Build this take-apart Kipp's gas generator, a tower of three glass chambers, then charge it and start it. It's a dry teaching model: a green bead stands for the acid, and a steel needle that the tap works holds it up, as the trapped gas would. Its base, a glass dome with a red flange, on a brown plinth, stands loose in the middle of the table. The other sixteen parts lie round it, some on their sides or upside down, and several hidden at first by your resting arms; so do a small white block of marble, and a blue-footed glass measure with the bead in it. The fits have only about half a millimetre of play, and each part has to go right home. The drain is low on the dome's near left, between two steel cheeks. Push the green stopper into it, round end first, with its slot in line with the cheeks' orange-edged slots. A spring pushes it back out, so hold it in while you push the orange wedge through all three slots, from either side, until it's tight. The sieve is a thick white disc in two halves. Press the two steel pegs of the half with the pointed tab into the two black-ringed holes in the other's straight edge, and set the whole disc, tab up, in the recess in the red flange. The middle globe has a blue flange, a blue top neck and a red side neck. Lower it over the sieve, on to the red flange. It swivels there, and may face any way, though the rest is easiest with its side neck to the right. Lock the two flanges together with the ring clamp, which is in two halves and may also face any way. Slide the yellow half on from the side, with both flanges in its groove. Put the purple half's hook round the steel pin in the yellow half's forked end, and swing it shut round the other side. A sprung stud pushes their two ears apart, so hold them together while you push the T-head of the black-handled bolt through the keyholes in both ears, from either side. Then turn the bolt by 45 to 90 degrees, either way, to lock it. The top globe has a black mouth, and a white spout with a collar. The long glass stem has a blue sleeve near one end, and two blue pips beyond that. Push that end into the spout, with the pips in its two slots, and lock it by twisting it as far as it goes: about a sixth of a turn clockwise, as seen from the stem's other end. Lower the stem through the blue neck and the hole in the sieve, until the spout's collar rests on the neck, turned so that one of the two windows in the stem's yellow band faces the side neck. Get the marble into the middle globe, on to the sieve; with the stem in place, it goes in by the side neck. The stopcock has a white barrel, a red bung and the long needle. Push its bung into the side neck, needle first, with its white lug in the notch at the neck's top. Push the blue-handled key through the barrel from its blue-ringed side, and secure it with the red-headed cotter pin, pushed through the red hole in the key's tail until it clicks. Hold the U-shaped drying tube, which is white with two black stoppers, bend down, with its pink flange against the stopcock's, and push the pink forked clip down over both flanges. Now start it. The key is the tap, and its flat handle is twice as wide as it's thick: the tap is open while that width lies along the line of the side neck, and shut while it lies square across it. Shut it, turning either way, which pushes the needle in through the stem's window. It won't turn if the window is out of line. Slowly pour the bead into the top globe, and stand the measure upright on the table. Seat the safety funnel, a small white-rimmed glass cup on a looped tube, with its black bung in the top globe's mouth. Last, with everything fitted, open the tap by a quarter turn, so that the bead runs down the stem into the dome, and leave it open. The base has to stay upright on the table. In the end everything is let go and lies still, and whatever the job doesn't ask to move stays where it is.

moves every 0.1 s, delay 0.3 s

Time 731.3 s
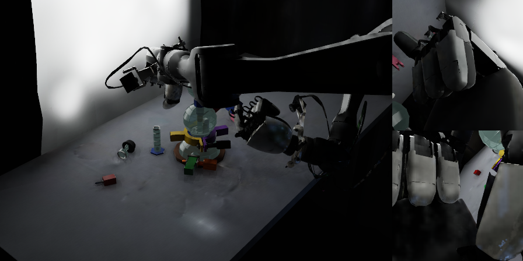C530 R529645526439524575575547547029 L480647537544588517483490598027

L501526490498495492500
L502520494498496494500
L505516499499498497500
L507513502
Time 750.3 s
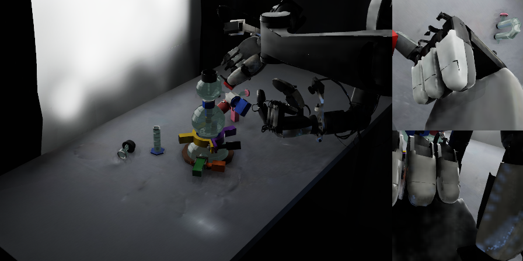C530 R545640546442465574581461544030 L524644559478570432483566573016

L510508497498500498490
L509507498
L508505499499501499490
L506504499
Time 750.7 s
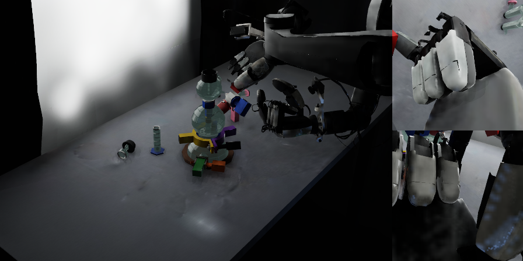C530 R545640546442465574581461544030 L527646558480568430484569571016

L505504499499500499490
L505504499
L505503499499500499490
L502502499
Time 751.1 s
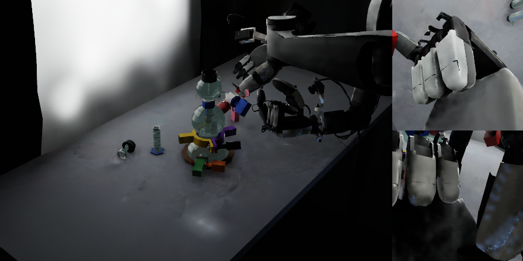C530 R545640546442465574581461544030 L530648557480567429485570570016

hold
hold
L498499500
hold
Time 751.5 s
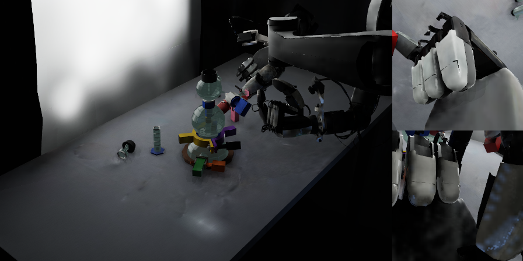C530 R545640546442465574581461544030 L532649557481567428486571569016

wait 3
R501503496500499497500
R501505492499498495500
R505510497501495495500
R508513504504493497500
R501518512503492498500
R491522517501492498500
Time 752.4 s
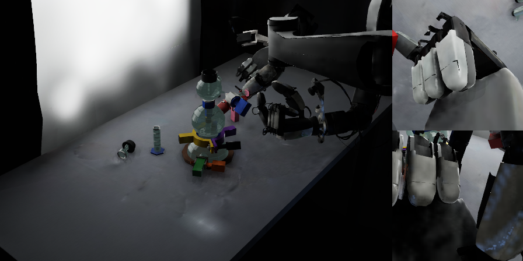C530 R545642543438468572577459548030 L532649557481567428486571569016

R483518517500493497500
R481513515500496497500
R483507510500497499500
R485502509
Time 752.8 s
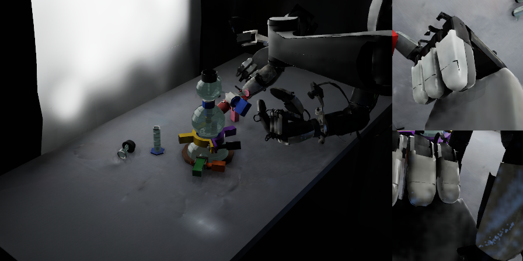C530 R544650549430470565570456556030 L532649557481567428486571569016

R487500509500499499500
R488499508
R491498507
R495498505
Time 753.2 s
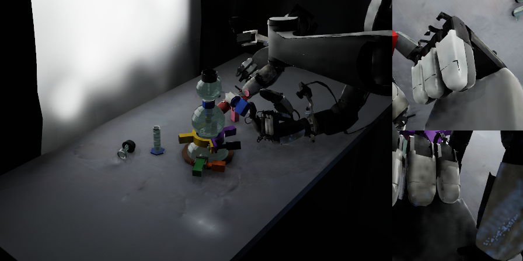C530 R538652552427472563568455558030 L532649557481567428486571569016

R495498504
R495498504
R494497506
R494497506
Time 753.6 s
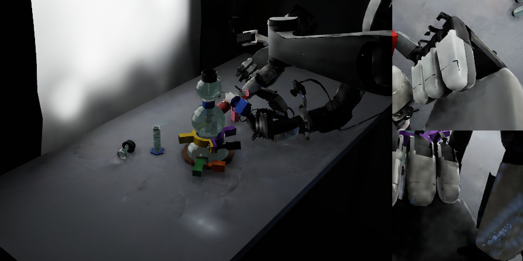C530 R536651554427472563568455558030 L532649557481567428486571569016

R495497504
R497498502500500500468
R499499501500500500468
R499500500500500500483
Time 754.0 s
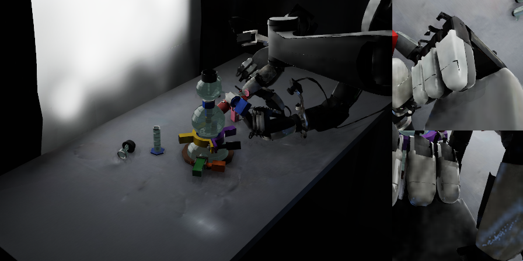C530 R534651556427473563568455558030 L532649557481567428486571569016

R499500500500500500488
R500499500501500500488
R500499500501500500488
hold
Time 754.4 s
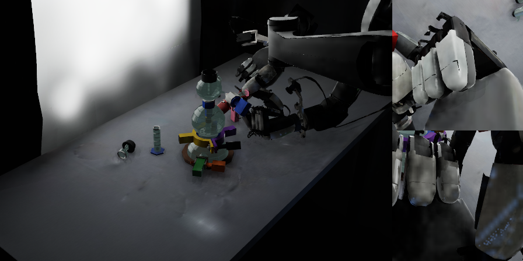C530 R533651556427473563568456559016 L532649557481567428486571569016

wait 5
L500500500500500500522
L500500500500500500522
L500500500500500500517
R500501502 L500500500500500500511
R500501502 L500500500500500500508
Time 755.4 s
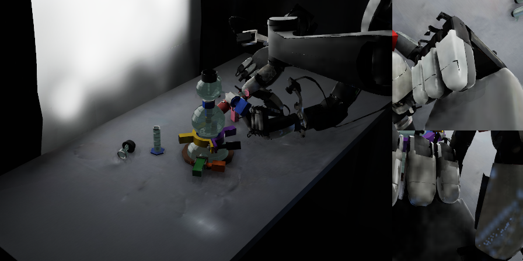C530 R533650556427472562567454558016 L531649557481567428486571569022

L500500500500500500506
L500500500500500500505
L500500500500500500505
L500500500500500500505
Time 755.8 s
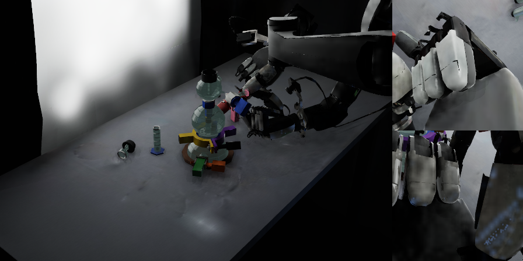C530 R533651556427472563567455558016 L531649557481567428486571569028

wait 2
L502492509
L504484518
L507477526501500500500
L510473530
L509482520
L507493508
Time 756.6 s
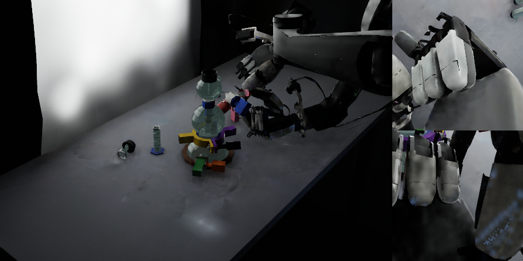C530 R533651556427473563567455558016 L531645561480565427486572568029

L504499502
L501502499
hold
hold
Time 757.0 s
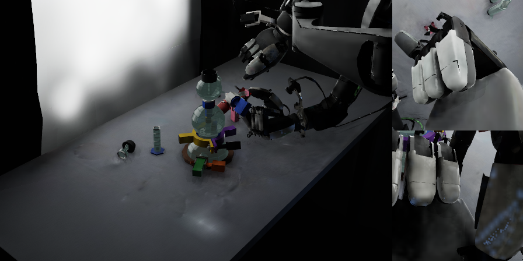C530 R533651556427473563567455558016 L534640567480567429487570570029

hold
L499494497499503501500
L498488495497506502500
L494477492495511504500
L490468491495515505500
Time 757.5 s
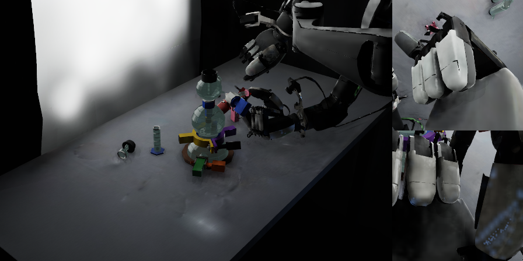C530 R533651556427473563567455558016 L534640566479566428487571569029

R503503506497501498490 L487463489495516506500
R506505511493503496490 L483464486496516507500
R505503508496502497490 L488478490498509504500
R510492515500502498490 L486480488498509505500
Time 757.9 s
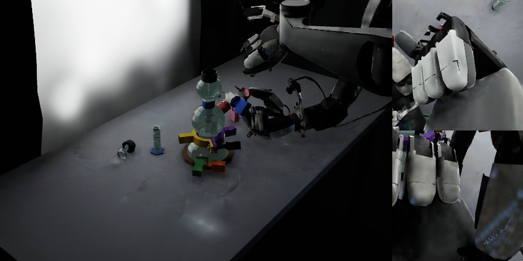C530 R533651556427474564567456559016 L532630563462559428494576565029

R514483524502503499490 L482474486497513507500
R516472526509503502490 L480472481496515508500
R515466523514501504490 L477470480497515509500
R511464515516499506490 L476472478498514509500
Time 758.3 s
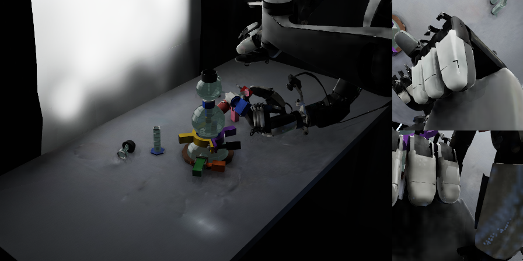C530 R536650562428479567568455558016 L526621559446551433498579562029

R509464509518498507490 L476475476498514509500
R508466504518498507490 L477477476498514510500
R508468501518498507490 L477479475498514510500
R508470499517498507490 L480482476498514509500
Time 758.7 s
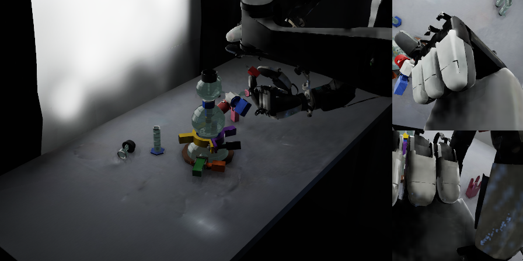C530 R541637568431460560571448548016 L518610552427540445501581558029

R508472498517498507490 L481485476498514509500
R508474496518498507490 L483488476498514510500
R508475495518498507490 L485491475497513509500
R508477494517498507490 L488493477497513509500
